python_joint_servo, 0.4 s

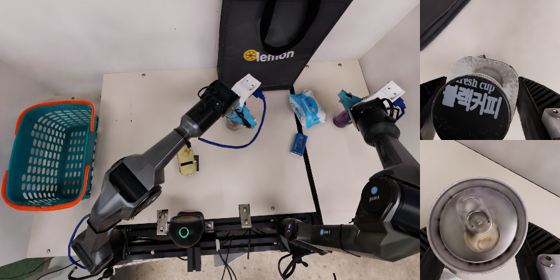R joints -26 100 -62 -48 28 70, 365 -552 248, 36 -56 -75, -83 -55 1, 57. L joints -49 135 -129 0 65 -1, 386 -141 250, 28 -30 -91, -74 -67 0, 67. Camera 112 -32 852, 29 -2 -96, -6 -100 0
right.servo_j([-0.459, 1.740, -1.076, -0.835, 0.486, 1.215])
right.gripper.move(0.057)
left.servo_j([-0.856, 2.351, -2.258, 0.001, 1.138, -0.009])
left.gripper.move(0.067)

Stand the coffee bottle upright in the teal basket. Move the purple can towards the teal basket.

right.servo_j([-0.461, 1.686, -1.146, -0.682, 0.570, 1.032])
right.gripper.move(0.016)
left.servo_j([-0.857, 2.224, -2.103, 0.001, 1.126, -0.011])
left.gripper.move(0.026)
